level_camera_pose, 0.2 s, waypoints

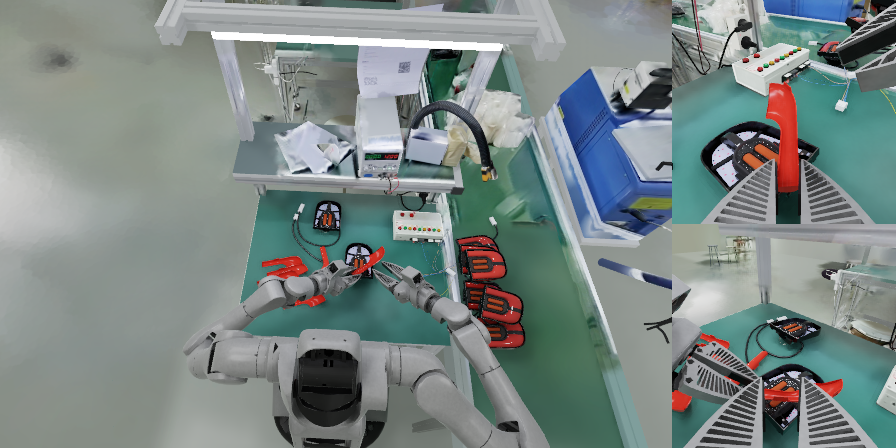R 171 1201 537, -55 48 68, 77 -1 64, 35. L 91 1292 559, 64 62 46, 57 1 -82, 22. Camera 1384, 1 86 51, 100 -1 0
R543800384445548568577499564035 L523823390564562546557501418022

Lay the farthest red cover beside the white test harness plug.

R551801381454547575585499553036 L533822385561562550564500423000
